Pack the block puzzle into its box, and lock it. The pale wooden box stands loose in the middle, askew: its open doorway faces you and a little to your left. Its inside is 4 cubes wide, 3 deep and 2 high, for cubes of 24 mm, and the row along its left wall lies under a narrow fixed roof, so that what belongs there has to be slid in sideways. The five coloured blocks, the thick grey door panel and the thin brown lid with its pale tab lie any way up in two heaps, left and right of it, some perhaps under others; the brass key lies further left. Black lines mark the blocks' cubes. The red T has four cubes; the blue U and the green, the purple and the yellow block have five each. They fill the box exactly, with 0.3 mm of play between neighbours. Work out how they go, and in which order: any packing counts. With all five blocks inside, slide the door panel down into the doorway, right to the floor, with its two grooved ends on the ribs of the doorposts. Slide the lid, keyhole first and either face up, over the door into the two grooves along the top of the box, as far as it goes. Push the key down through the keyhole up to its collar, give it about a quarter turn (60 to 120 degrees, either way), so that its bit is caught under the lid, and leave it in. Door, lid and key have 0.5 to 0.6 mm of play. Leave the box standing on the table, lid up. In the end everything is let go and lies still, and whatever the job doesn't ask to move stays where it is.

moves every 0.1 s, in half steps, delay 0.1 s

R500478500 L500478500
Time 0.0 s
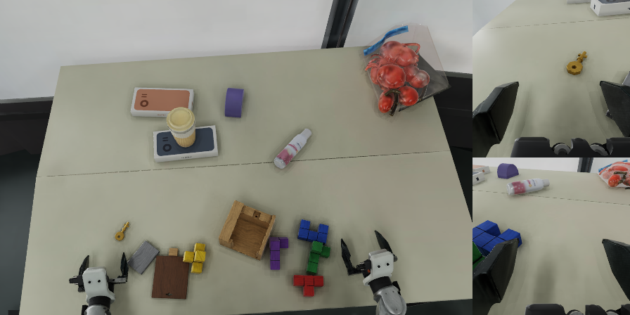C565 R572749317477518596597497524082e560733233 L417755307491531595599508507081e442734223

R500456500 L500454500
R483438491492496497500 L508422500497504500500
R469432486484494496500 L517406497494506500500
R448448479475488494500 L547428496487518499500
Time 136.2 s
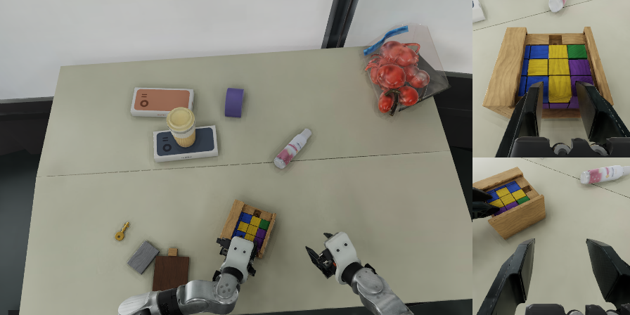C565 R542735310451553569582500558049e579684241 L506747314532551580593500462030e444728269

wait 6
L492482483
L486464466
L466462455497504500531
L448470453493506501531
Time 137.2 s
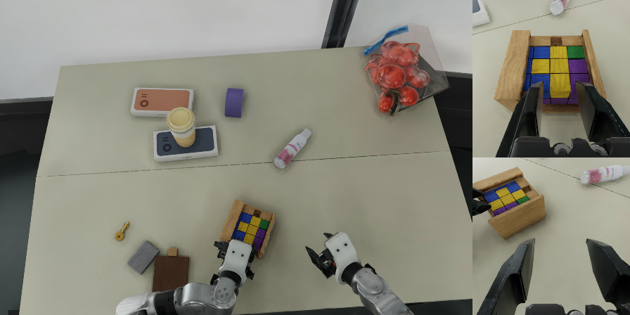C565 R542735310451553569582500558049e579684241 L504743310532550580593501462042e441727268

L444478457493506501519
L445490467492508500500
L436504478490508501500
L427512485489508503500
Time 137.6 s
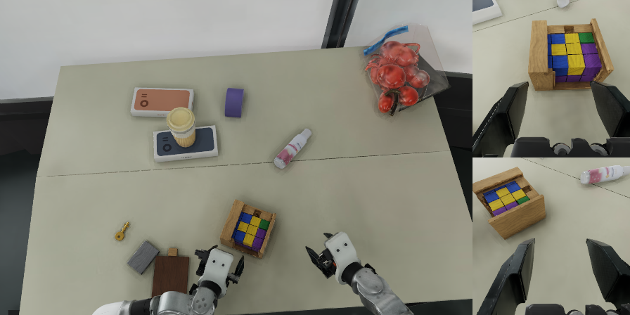C565 R542735310451553569582500558049e579684241 L491742305533556576591502459061e430720263

L455506491493508499500
L456504493494508500500
L445508493493508501500
L422512493491508506500
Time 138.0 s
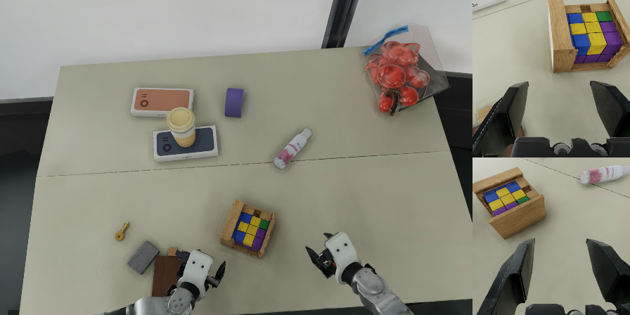C565 R542735310451553569582500558049e579684241 L480744302535561571589502455061e421709254

L452502500497506500500
L450500504499506499500e490440470
L441506500496506501500
L418512500493506507500
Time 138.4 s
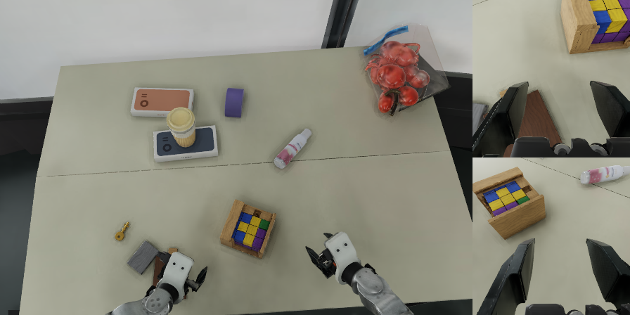C565 R542735310451553569582500558049e579684241 L467748299536567565587500451061e418694248

L449498508500506503500
L448500507500506500500
L436506501496506501500
L414516495493506507500
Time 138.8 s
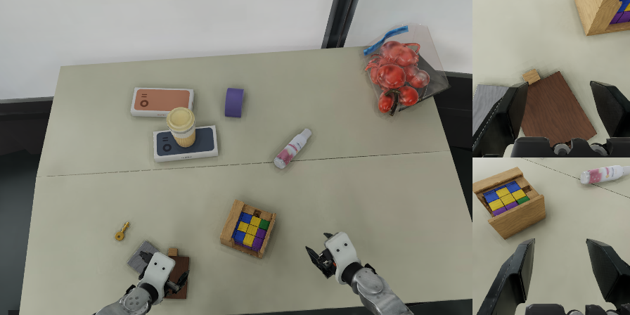C565 R542735310451553569582500558049e579684241 L458749299538570561584500446061e420683248

L439508501496504504500
L435512497493502504500
L426518494491502506500
L417520492491502508500
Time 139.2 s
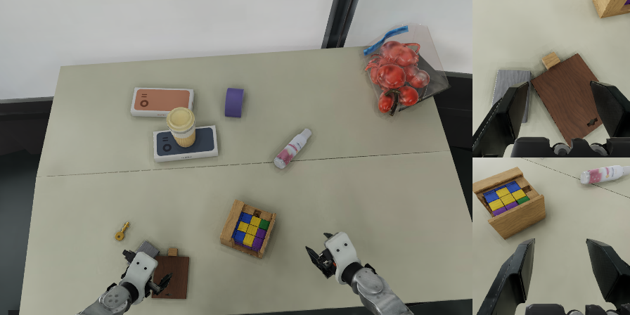C565 R542735310451553569582500558049e579684241 L448750298541572557582499442061e421679249

L428516493491502508500
L438514494493502507500
L446512494493500507500
L451510495494500506500
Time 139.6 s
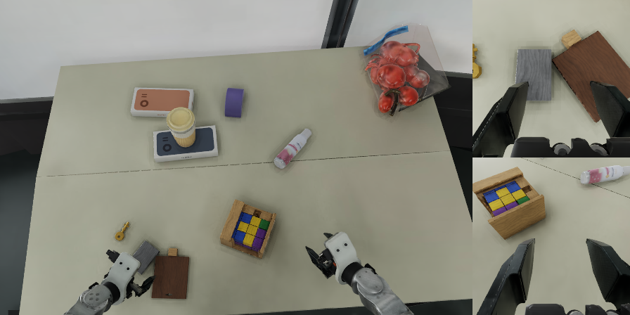C565 R542735310451553569582500558049e579684241 L441752297541574553580499440061e421679249

L459508496496500507500
L463508497496498507500
L466508497496498507500
L465508496496498507500
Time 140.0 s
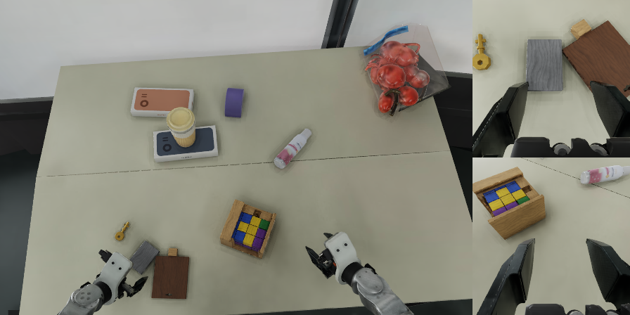C565 R542735310451553569582500558049e579684241 L437753297541575552580498440061e420681248

L465506496497500506500
L469506497497500506500
L475504497497498506500
L479502498497498506500
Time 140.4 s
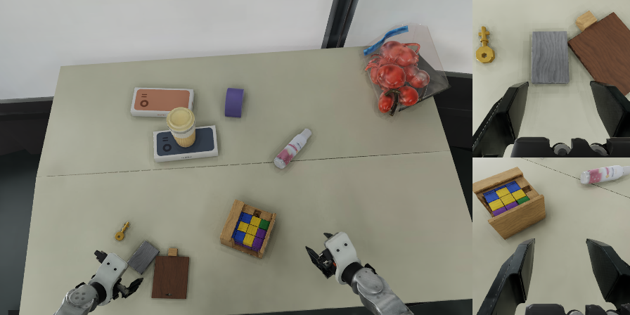C565 R542735310451553569582500558049e579684241 L434754296541576551579498439061e420682248

L483500500499498504500
L483502500499498504500
L483502500500496506500
L482502501500496506500
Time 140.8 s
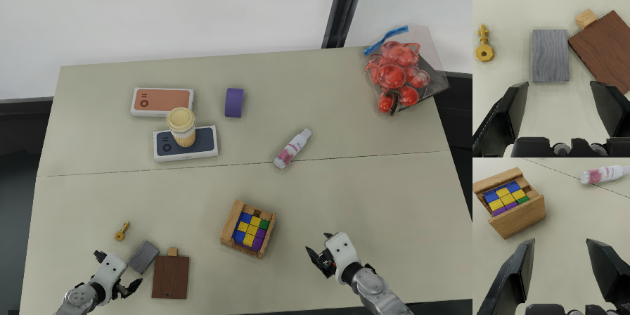C565 R542735310451553569582500558049e579684241 L434754296540576550579498439061e420682248

L486500500
L492500500
L496500499
hold
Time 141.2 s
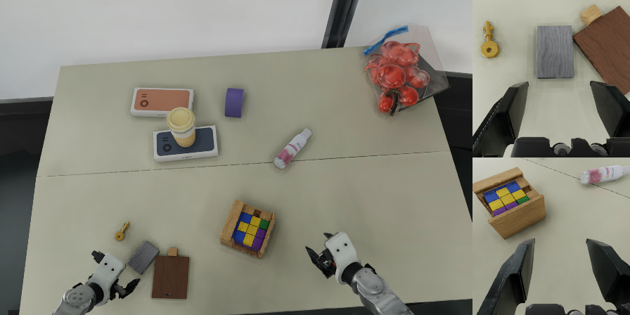C565 R542735310451553569582500558049e579684241 L433754296539577550580499439061e420682248

hold
L501514510
L503524517
L503520517
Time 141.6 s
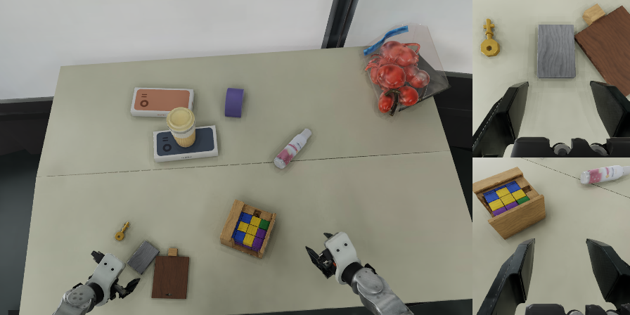C565 R542735310451553569582500558049e579684241 L433756297539576551581498441061e419684247

L504516516
L507514513
L508514514
L507512513
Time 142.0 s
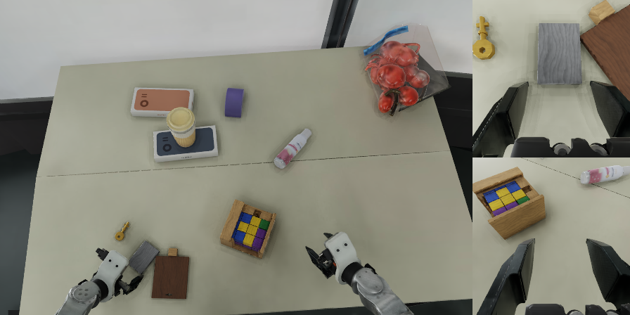C565 R542735310451553569582500558049e579684241 L434759299539577550580498440061e418690245

L507510513
L507510513
L507510513
L506508511
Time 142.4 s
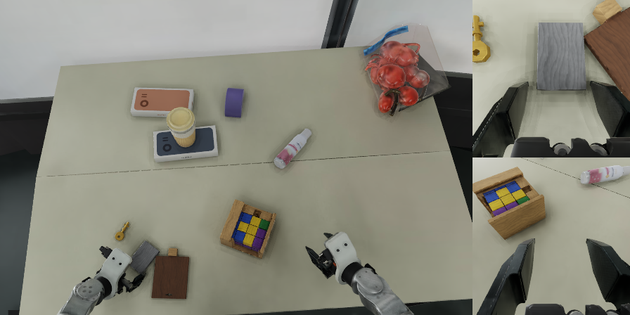C565 R542735310451553569582500558049e579684241 L435761301539577551580499440061e417693245

L503504506500502503472
L501500504500502503472
L504498501501502501484
L504498501501502501487
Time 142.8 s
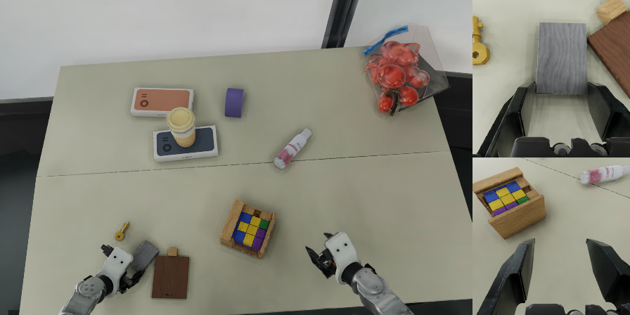C565 R542735310451553569582500558049e579684241 L435762301538577551580499440047e417695245

L504498501501502501487
L501498501501500501487
hold
hold
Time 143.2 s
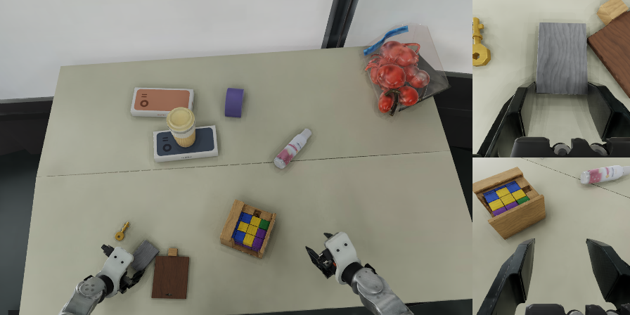C565 R542735310451553569582500558049e579684241 L435762302537577551580500440047e417695245

hold
hold
R476492498499488501475 L501474501
R453484498494474503475 L501450501
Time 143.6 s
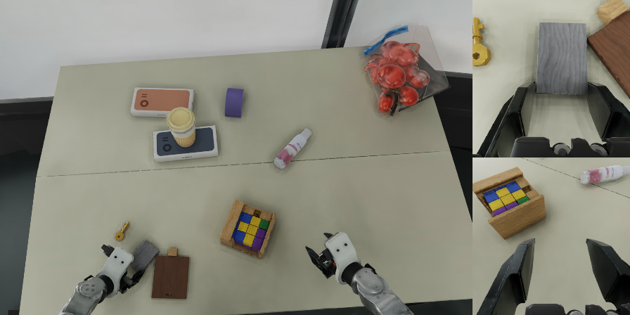C565 R540733311448552568580500561033e579687242 L434760301536579550580501440047e418691246

R431480495490462504486 L520436506511508500490
R427486488484458501500 L541434513524516502490
R456506484483474500500 L537456512523512500490
R459508484482474498500 L540470509524514502490
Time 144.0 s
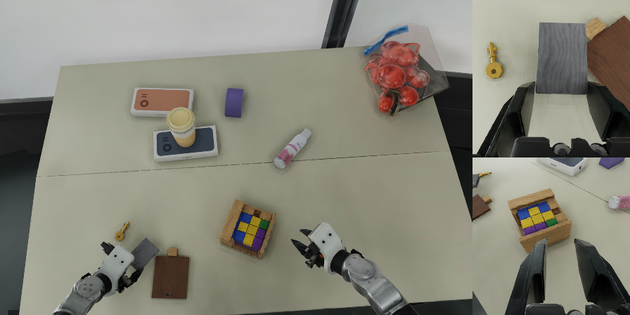C565 R528728310433552553564506576025e579694247 L438751302538575555575510434047e420682248

R446498488484468501500 L538480507528516506490
R455494494490474501500 L531486503521516507490
R458502488486474500500 L534486503523518509490
R445494490486468500500 L535484504527520510490
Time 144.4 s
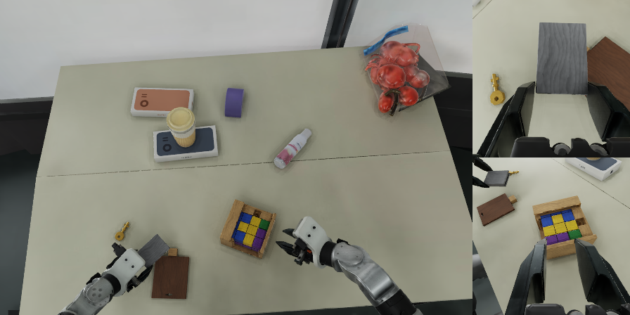C565 R518725309423553536549511587025e577698255 L444748303540568561567524430047e420681248

R453490496490474501500 L530488502521516507490
R458498494487474499500 L533488502524516507490
R446492491487468501500 L540486503528518509490
R455490494490474501500 L534488500521516507490
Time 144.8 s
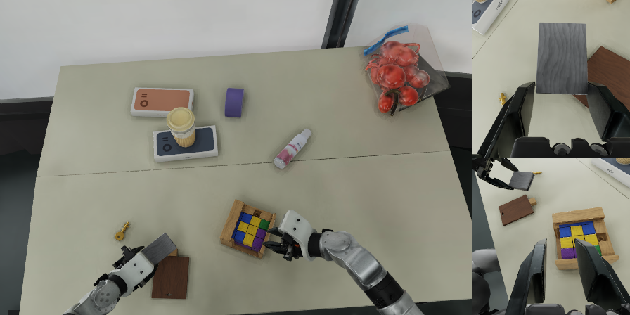C565 R508722308417552518531517594025e573700264 L449747304543561567558538428047e420682248

R459494496489474500500 L534484503523518509490
R446486497489468503500 L540482506527520510490
R455486497494474503500 L549478507534526511490
R486500500496492499500 L551478506535526513490
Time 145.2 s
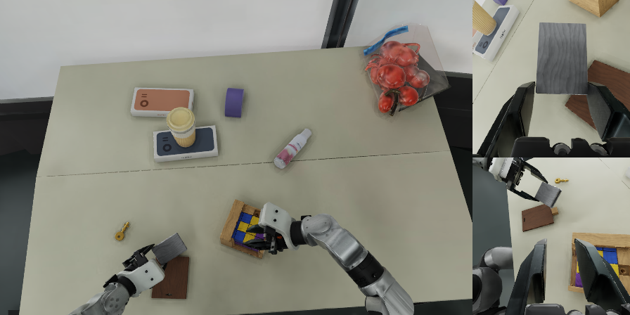C565 R500720308414551502516522596025e568700271 L455744304546554570548551428047e419684247

R501504499 L551476506537528514490
L552476505537528514490
L552476505537526514490
L552478505535526513490
